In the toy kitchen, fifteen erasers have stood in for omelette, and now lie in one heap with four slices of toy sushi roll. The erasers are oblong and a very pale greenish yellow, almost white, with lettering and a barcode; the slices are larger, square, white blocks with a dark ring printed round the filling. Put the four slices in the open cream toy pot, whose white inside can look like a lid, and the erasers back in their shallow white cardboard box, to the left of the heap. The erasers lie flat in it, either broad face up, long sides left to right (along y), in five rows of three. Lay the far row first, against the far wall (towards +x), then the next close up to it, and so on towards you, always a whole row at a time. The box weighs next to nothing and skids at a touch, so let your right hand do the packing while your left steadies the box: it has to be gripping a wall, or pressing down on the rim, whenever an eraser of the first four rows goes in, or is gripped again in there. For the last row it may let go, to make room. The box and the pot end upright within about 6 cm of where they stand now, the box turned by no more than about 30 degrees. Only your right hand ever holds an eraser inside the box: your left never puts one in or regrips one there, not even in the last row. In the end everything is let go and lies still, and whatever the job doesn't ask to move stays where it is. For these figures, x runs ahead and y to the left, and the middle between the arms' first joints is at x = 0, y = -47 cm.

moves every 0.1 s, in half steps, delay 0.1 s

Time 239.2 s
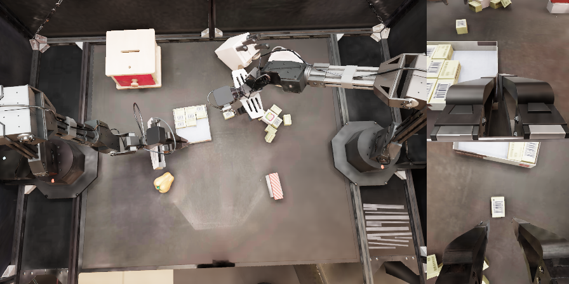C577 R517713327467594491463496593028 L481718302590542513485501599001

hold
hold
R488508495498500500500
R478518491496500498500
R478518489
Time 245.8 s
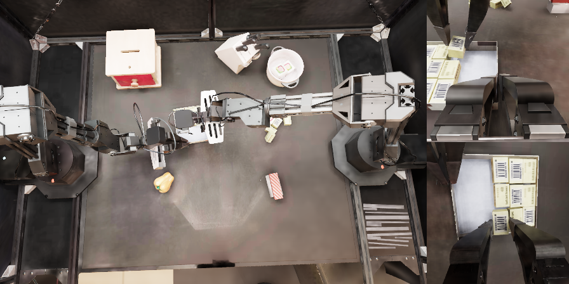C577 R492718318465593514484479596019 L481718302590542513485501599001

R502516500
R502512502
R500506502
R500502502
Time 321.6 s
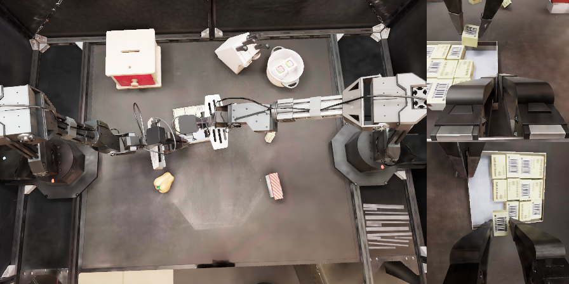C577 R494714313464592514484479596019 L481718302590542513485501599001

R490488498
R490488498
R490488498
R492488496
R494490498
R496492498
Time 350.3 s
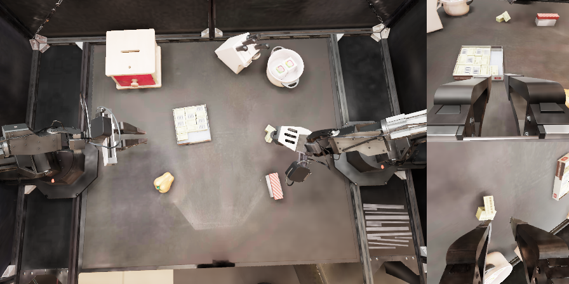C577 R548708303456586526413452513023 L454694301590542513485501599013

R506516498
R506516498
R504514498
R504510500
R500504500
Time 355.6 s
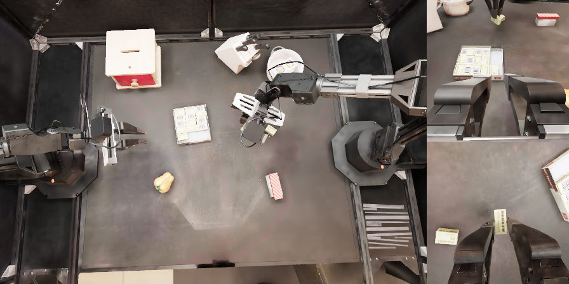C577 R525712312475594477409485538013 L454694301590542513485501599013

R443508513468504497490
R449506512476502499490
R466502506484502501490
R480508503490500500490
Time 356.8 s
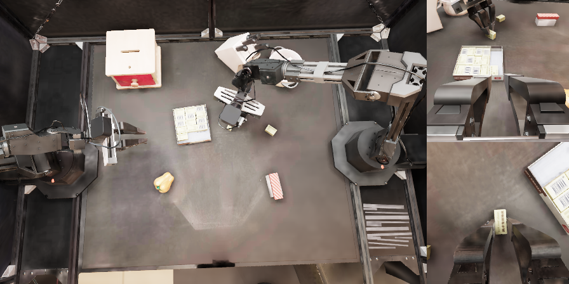C577 R515720315481589458409500542013 L454694301590542513485501599013

R492500498
R494500498
R494500498
R494500500
R494500498
R494500500
R494500500
hold
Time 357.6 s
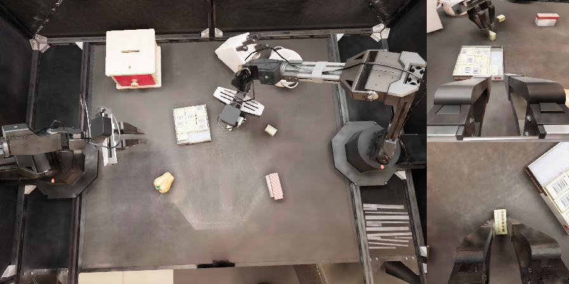C577 R515720316481588457409501542013 L454694301590542513485501599013

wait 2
R498498500498500500514
R498498498498500500510
R498498498498500500507
R498494500
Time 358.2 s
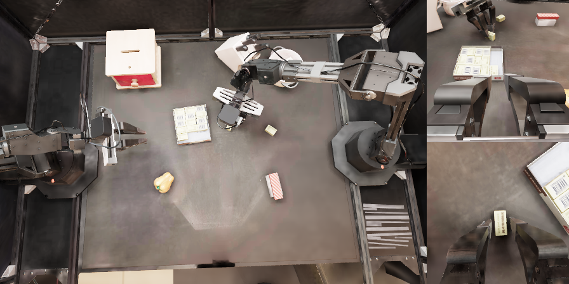C577 R515721316481588457409501542022 L454694301590542513485501599013

R500496498
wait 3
R500478500502500504500
R500458500506500510500
R510458498510514504500
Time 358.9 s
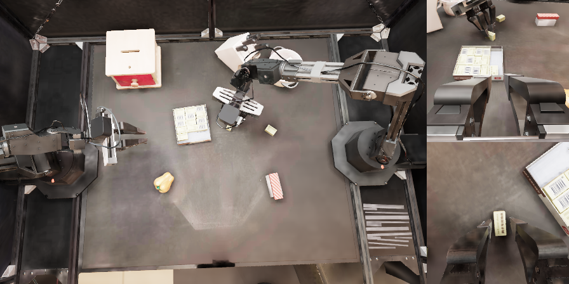C577 R514719316480588457409500542022 L454694301590542513485501599013

R522472497514528497500
R530488491514534491500
R533494489515534489500
R533498489513536489500
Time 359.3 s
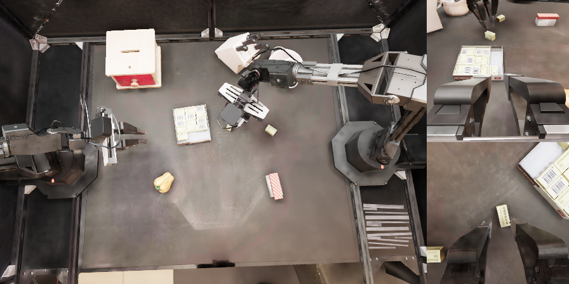C577 R517715316476591467418499558022 L454694301590542513485501599013

R532498493513536489500
R534500494510536490500
R534500494508536490500
R534500492506536490500
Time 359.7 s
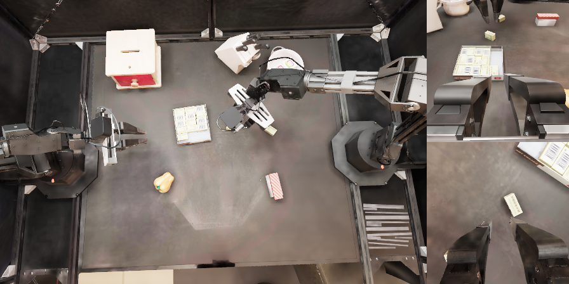C577 R522714315476595479435500576022 L454694301590542513485501599013

R532500491504536490500
R532500491504534492500
R534502494504534494500
R534502494502536496500
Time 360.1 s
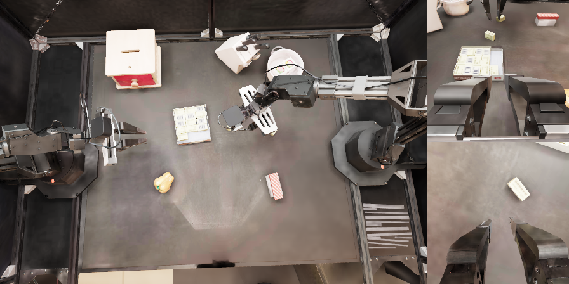C577 R527714314477597487456502590022 L454694301590542513485501599013

R532502493502536496500
R532500493500536498500
R532502493500536498500
R530500493500536500500
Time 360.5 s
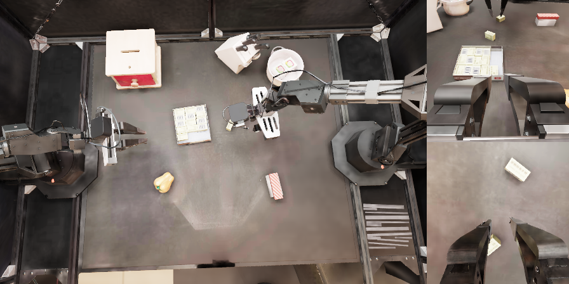C577 R533714314477597493481503598022 L454694301590542513485501599013

R532502493500536500500
R532502493500536502500
R532504493500536504500
R532502493502534506500
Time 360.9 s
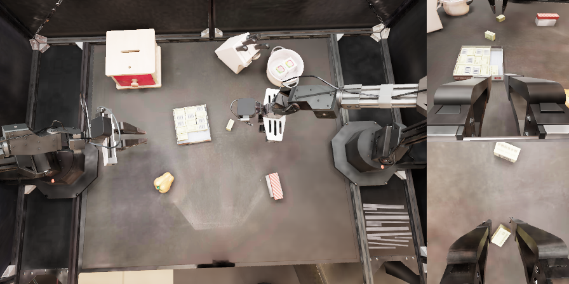C577 R538713313475597497506504600022 L454694301590542513485501599013

R532502493502534508500
R532502495502534508500
R530504495504536508500
R530506495506532508500
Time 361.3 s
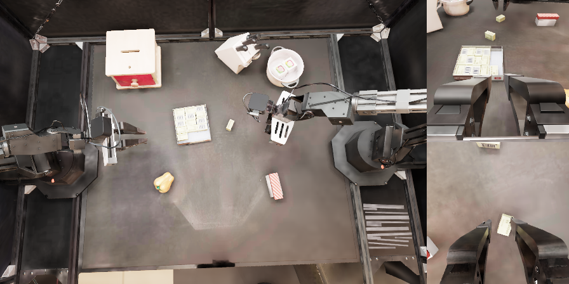C577 R543712312470595504531506595022 L454694301590542513485501599013

R524506495506524508500
R522506495506518508500
R520506497506518508500
R520506495506518506500
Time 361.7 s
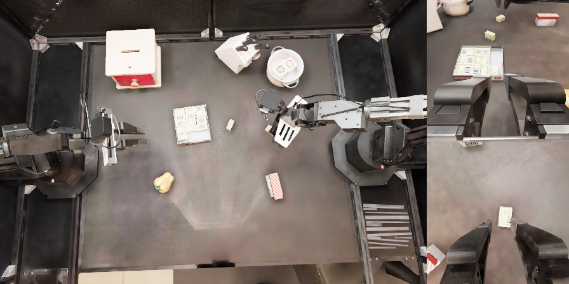C577 R546712312466593512549506587022 L454694301590542513485501599013

R520506497506516506500
R518508497506510504500
R512508499506502502500
R508508498
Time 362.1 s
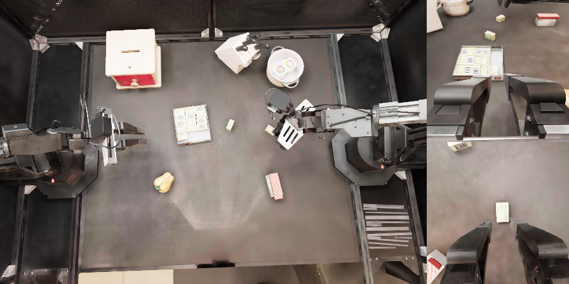C577 R549712311464591518559507581022 L454694301590542513485501599013

R506508498
R504508498
R506510498
R506510498
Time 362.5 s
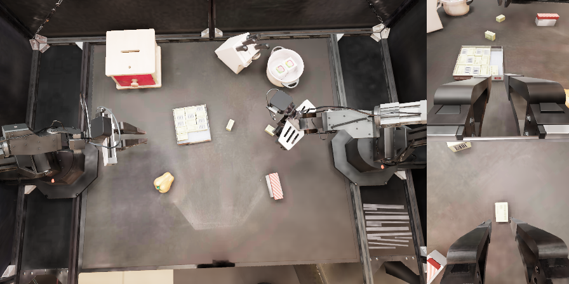C577 R549711311463591519558507581022 L454694301590542513485501599013

R504508498
R502506498
R502506498
hold
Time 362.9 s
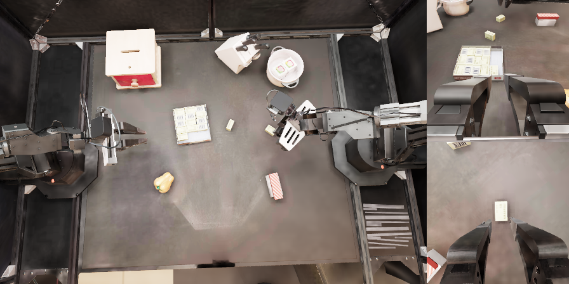C577 R550712311463591519558506582022 L454694301590542513485501599013

hold
hold
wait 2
R490510510498502496509
R481518515498504492509
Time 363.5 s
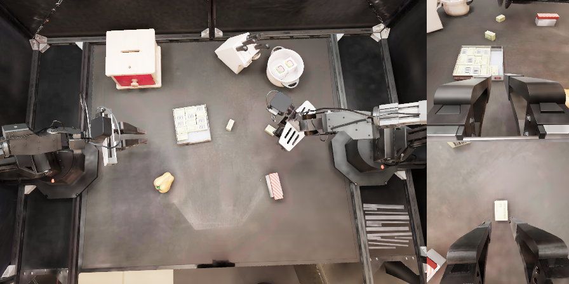C577 R550713311465592519557505582024 L454694301590542513485501599013

R477514517500504494505
R479512515500504494500
R486512509500502494500
R490510508498502496500
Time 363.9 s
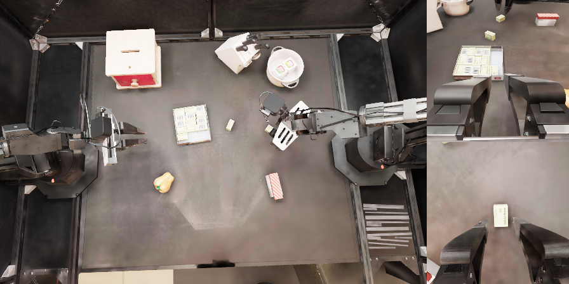C577 R548718312470594519558502581031 L454694301590542513485501599013

R492504508
R490502508500502500500
R490504508500502498500
R490504508
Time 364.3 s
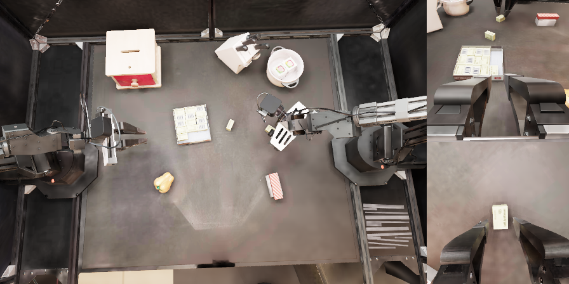C577 R548720312474595518558501581031 L454694301590542513485501599013

R492504508500502498500
R490504508
R490500508
R490494508
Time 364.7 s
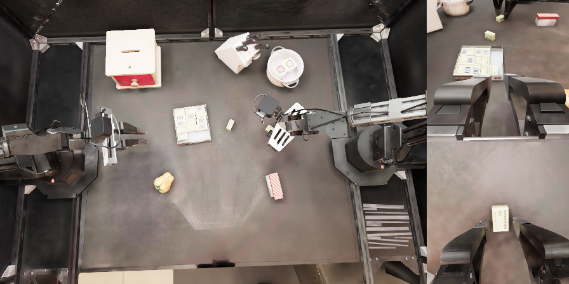C577 R549723312476595518558500581031 L454694301590542513485501599013

R490492508
R490492506
R490492506
R490492506
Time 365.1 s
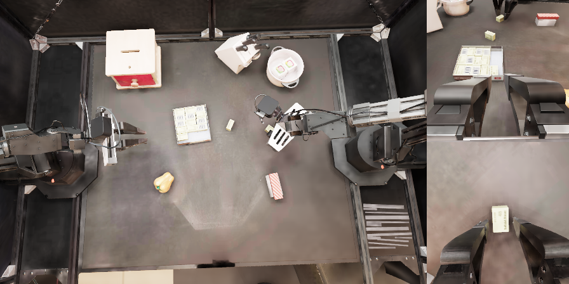C577 R548723312476595518559500581031 L454694301590542513485501599013

R492494506
R496494504
R498496502
hold
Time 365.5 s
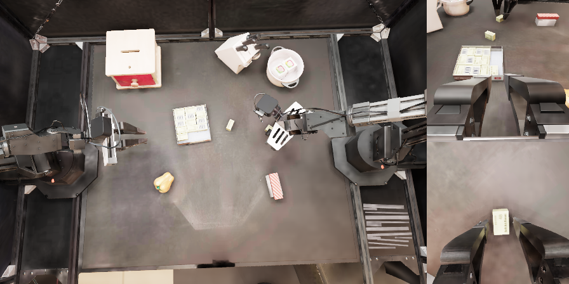C577 R547722313475595518559500581031 L454694301590542513485501599013

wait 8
R498500500500500498479
R498500500500500498479
R500502500500500498488
R502502500500500498492
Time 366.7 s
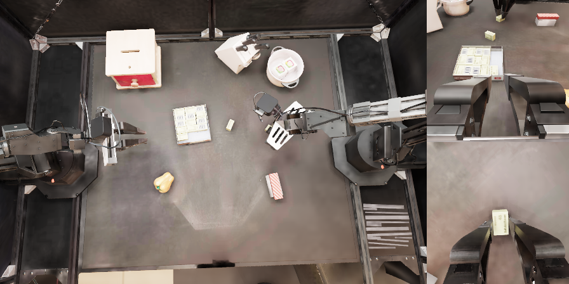C577 R547721313475595518560500580019 L454694301590542513485501599013

R500502498500500500492
R500502500500500500492
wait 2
R500470500501500512490
R498436500503500524490
R472442495499488518490
R448468488496476504490
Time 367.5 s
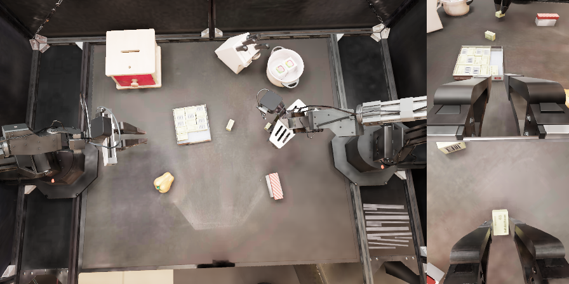C577 R546715313468593519558504581019 L454694301590542513485501599013

R440484489496478498490
R434490491494480498490
R424494489494476498490
R422496489494474496490
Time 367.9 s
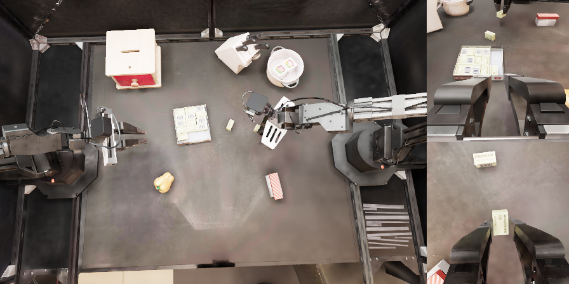C577 R535712311466593511544505590019 L454694301590542513485501599013

R420496488494474496490
R418494488494472498490
R420494488494474500490
R420496488496474500490
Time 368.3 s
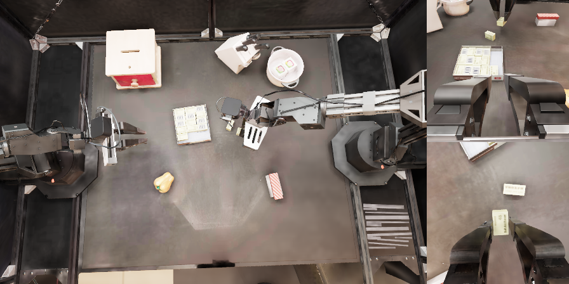C577 R521712308467594502526507596019 L454694301590542513485501599013

R419494486496474500490
R419492486496474500490
R419486484496472502490
R419478484496470502490
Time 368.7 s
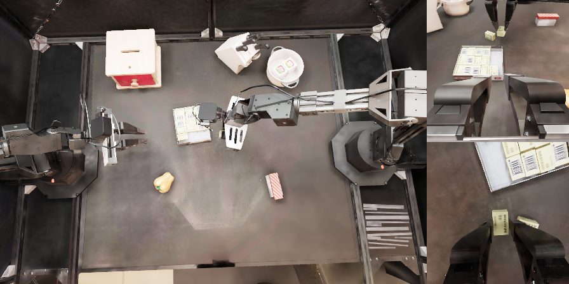C577 R507713307469595495509509599019 L454694301590542513485501599013

R425474487496472502490
R448478492496484502490
R458490498498488504490
R460496504498490504490
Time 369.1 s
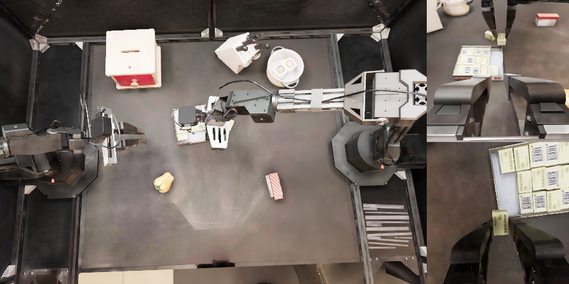C577 R496711305470595488494510599019 L454694301590542513485501599013

R464498506498490504490
R468496509498492504490
R473494511498494504490
R476492507498496504490
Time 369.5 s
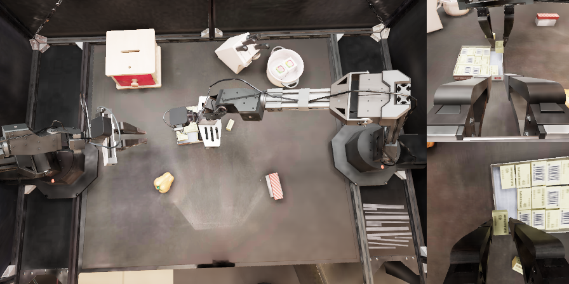C577 R491714306471595486488511599019 L454694301590542513485501599013

R478490507498496504490
R480488505
R480488505500496504490
R482488503500496504490
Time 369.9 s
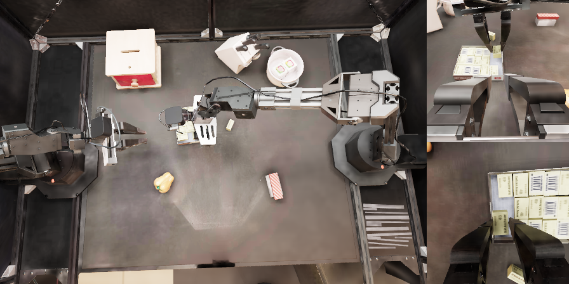C577 R488715307471595484485512598019 L454694301590542513485501599013

R486486503
R492484504
R492482502
R494482502
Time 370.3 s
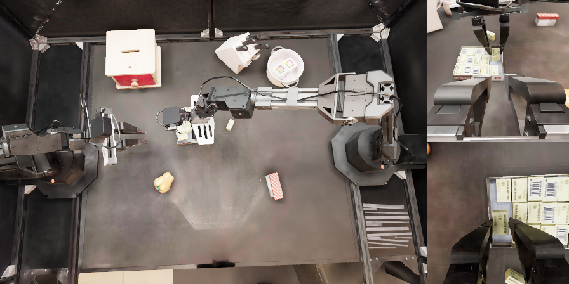C577 R486716307472595484484511598019 L454694301590542513485501599013

R496482502
R496482500
R496482500
R496484502
R496486502
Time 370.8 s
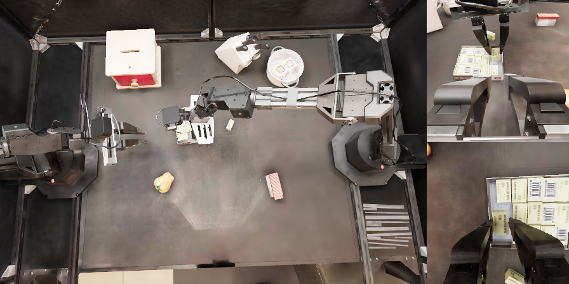C577 R486716307471594484484512598019 L454694301590542513485501599013

R498486500
R498486500
R498492500
hold
hold
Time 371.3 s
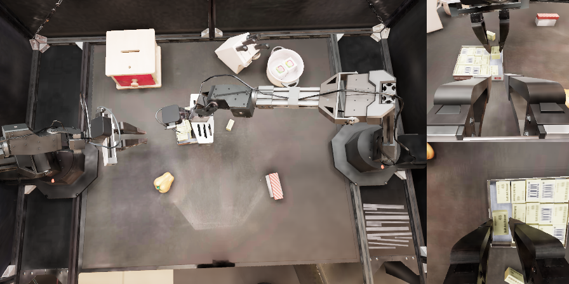C577 R486714307470594484484512598019 L454694301590542513485501599013

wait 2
R496504502
R494508506498504500490
R496514504
R500522502498502496490
R500528502498502494490
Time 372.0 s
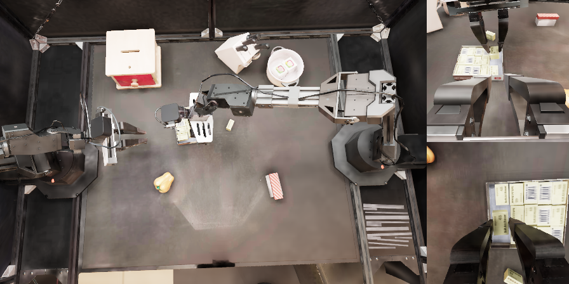C577 R485713308469594484484512598019 L454694301590542513485501599013

R502534500498500492490
R504536500498500492490
R506536500498500492490
R506536500498502494490
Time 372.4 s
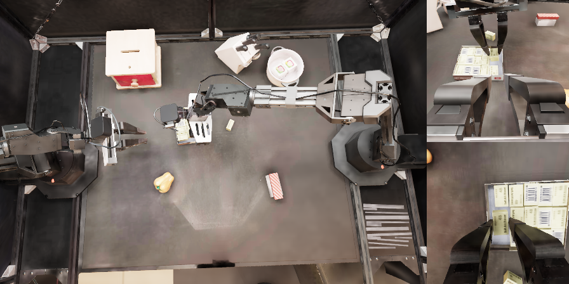C577 R484715308470594483484512598019 L454694301590542513485501599013

R506532500498502494490
R506528500498502494490
R506528498498500494490
R506526498
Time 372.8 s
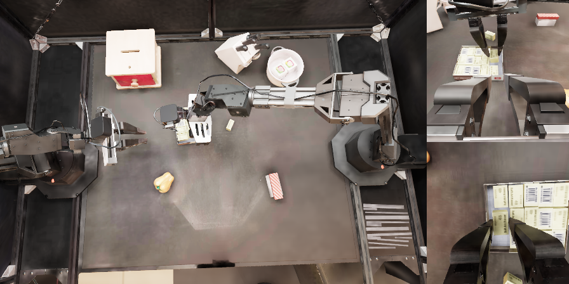C577 R484716308470594483484512598019 L454694301590542513485501599013

R506526498500500494490
R506524498
R504518500
R504510500
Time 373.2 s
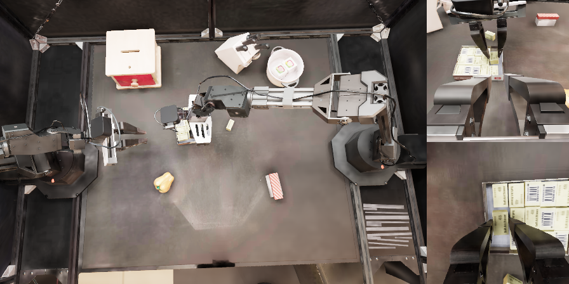C577 R485718308472594483485513598019 L454694301590542513485501599013

R502506500
hold
hold
hold
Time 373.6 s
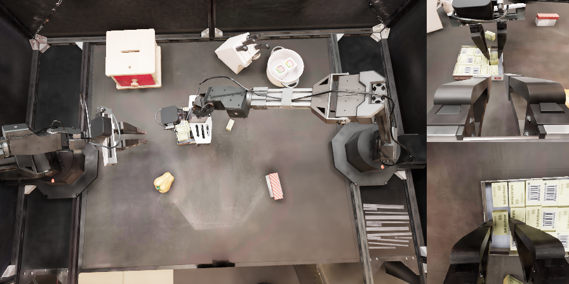C577 R485719308472595483485513598019 L454694301590542513485501599013

hold
R496500504
R492500508500502502490
R492498506
R494498506
R496498504
R498498504
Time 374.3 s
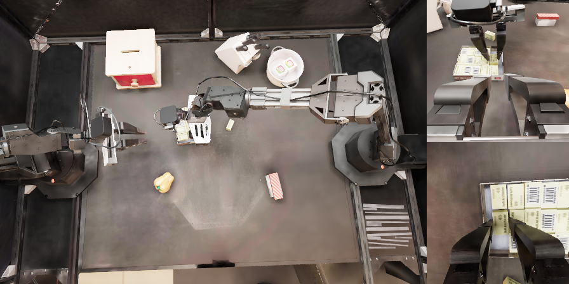C577 R484719308472595484485513598019 L454694301590542513485501599013

R498498504
R498498504
R498498504
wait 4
R500500500500500500514
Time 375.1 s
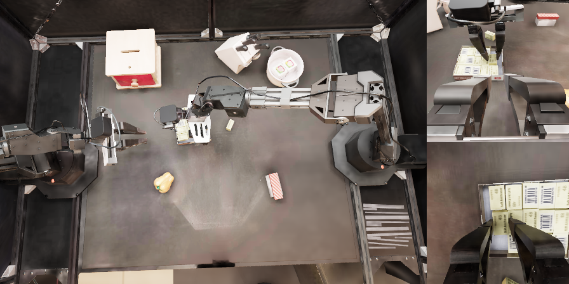C577 R484719309472595484486513598019 L454694301590542513485501599013

R500500500500500500505
hold
hold
hold
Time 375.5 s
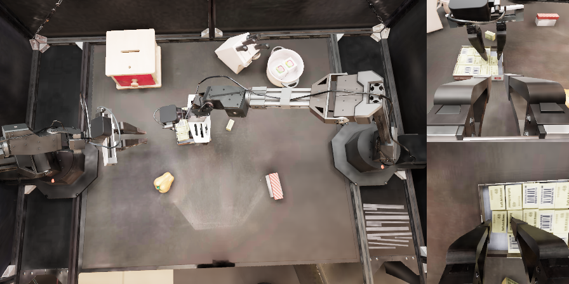C577 R484719309472595484486513598023 L454694301590542513485501599013

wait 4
R500484500500500502500
R500470500500500504500
R514456503
R528442505502502506500
R546450512504514494500
R555470516507524482500
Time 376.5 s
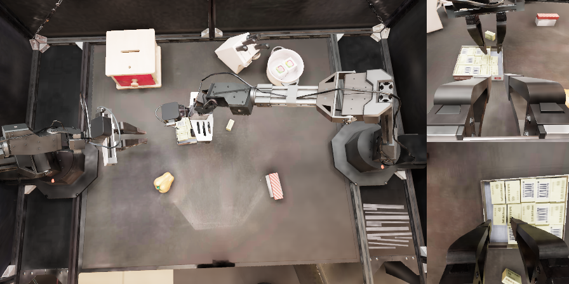C577 R485715309470594484486512598023 L454694301590542513485501599013

R561484517507530474500
R565492517507530472500
R565494513507528472500
R565494513505528472500
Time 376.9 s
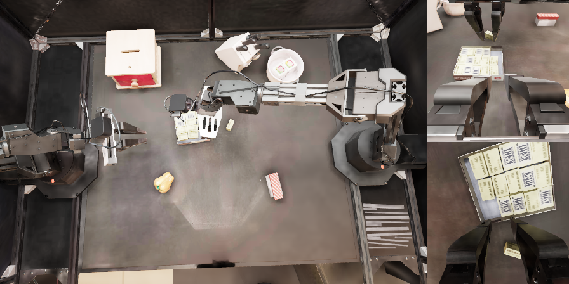C577 R496712314483598493509509599023 L454694301590542513485501599013

R561494513503526474500
R556494510501522476500
R546494510501518480500
R532492507501512488500
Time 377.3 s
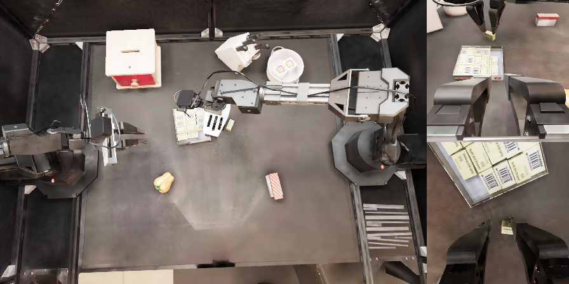C577 R505713315497600495526505596023 L454694301590542513485501599013

R526492507500510492500
R524492505500510492500
R526492507500510492500
R526492509500510492500
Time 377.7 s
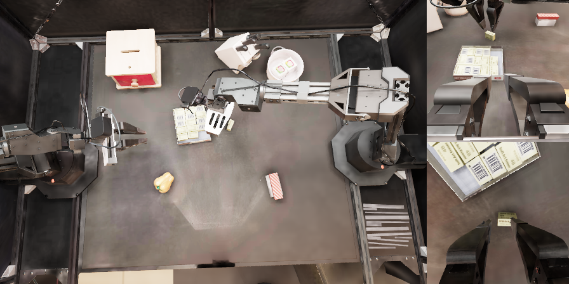C577 R508713316503600495534504594023 L454694301590542513485501599013

R528494507500510490500
R528492507500508492500
R522492505500506494500
R518492503
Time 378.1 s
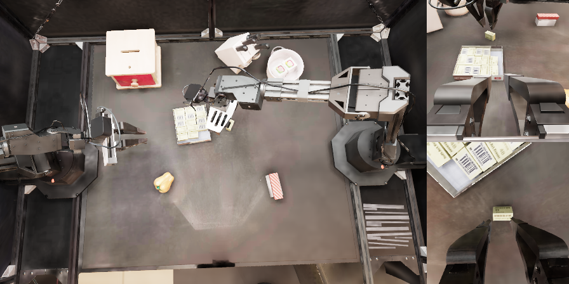C577 R511713317507600494539503592023 L454694301590542513485501599013

R512492503
R510492500
R508492500
R510492500
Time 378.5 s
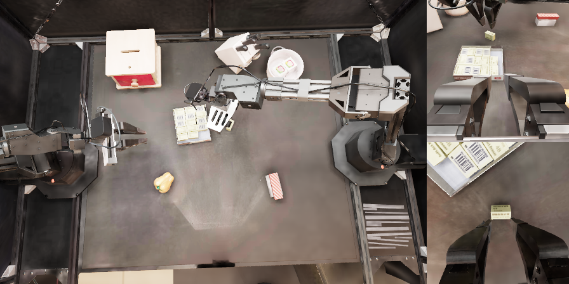C577 R512713318508600494540502592023 L454694301590542513485501599013

R508494500
R504496500
hold
hold
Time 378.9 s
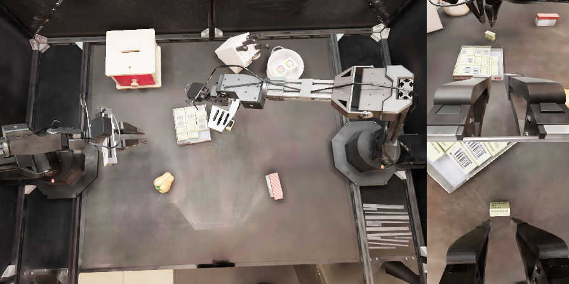C577 R513712318508600494540502592023 L454694301590542513485501599013

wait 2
R504512496500500496521
R510524490498500492521
R510522490498500492512
R504530494498500492500
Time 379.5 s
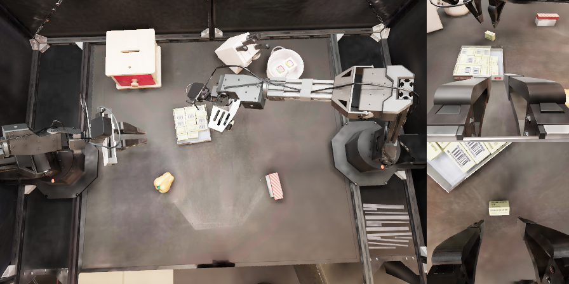C577 R514712318509599494541502591043 L454694301590542513485501599013

R502538494498498492500
R500536494498498492500
R498530496498498494500
R496530496
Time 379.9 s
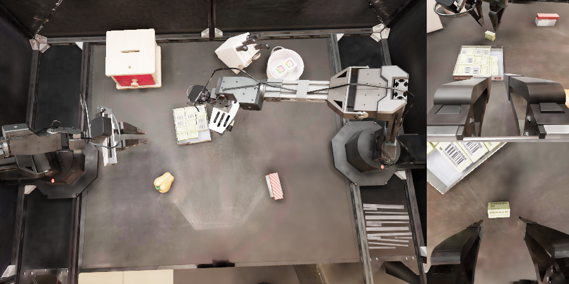C577 R515716317512599493541501591043 L454694301590542513485501599013

R496528496498498496500
R494528496498498494500
R494530498
R494522498
